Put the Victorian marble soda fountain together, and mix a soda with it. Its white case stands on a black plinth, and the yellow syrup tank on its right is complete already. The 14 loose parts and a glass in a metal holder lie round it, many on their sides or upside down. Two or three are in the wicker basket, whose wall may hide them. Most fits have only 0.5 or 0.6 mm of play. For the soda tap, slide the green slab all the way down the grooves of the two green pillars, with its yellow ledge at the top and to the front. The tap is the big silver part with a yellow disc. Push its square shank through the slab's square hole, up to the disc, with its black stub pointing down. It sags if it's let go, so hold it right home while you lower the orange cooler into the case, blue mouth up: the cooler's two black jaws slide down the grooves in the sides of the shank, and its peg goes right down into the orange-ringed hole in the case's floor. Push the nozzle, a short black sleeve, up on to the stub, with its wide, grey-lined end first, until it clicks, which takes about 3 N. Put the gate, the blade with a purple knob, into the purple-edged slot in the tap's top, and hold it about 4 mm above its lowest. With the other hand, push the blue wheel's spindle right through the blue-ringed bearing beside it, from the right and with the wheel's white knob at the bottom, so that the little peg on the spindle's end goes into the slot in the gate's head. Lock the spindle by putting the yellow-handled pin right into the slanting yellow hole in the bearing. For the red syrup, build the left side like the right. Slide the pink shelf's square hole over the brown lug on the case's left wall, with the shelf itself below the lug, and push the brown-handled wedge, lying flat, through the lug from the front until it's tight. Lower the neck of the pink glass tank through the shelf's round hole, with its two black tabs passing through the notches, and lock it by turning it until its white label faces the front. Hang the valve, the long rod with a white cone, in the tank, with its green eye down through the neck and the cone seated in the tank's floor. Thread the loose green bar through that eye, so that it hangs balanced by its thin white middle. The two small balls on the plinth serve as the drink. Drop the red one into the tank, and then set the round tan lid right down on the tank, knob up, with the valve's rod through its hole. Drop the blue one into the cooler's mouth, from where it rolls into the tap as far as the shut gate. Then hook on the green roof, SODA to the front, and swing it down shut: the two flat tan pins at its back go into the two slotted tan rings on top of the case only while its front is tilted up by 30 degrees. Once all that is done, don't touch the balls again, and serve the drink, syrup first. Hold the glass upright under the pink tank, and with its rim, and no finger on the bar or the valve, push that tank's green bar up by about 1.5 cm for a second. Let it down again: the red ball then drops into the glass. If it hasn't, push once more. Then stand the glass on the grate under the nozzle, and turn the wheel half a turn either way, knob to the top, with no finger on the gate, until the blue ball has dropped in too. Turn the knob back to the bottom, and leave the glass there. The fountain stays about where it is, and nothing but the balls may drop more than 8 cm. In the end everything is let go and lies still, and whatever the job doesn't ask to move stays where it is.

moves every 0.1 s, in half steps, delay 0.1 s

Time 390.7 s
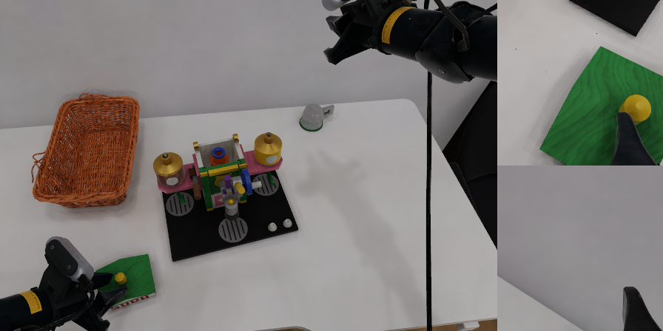C553 R534581385467538586575455549020 L440663304546570555576500436034

L504514522
L504514522
L504512522
L502510522
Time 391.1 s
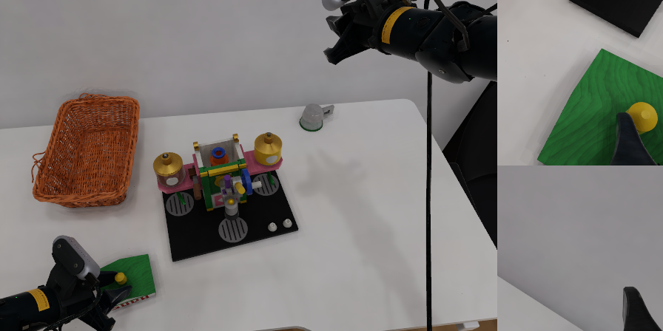C553 R534581385467538586575455549020 L441665306546570554576500435034

L502508520
L500506518
L501502514
L499502514
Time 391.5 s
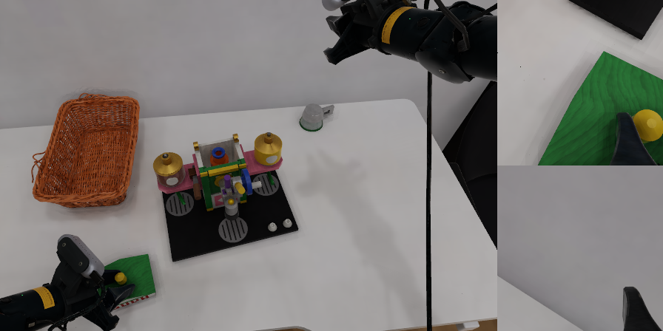C553 R534581385467538586575455549020 L442666307546570554576500435034

L497500514
L497500514
L497500514
L497500510
